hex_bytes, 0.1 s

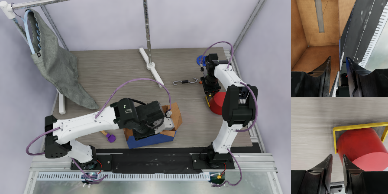R 348 874 522, 14 98 13, 98 -16 12, 19. L -23 749 254, 31 95 9, 18 3 -98, 26. Camera 950, -1 86 51, 100 2 0

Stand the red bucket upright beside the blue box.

8028048038028017F4C5C8137FC7DB800800800B3B
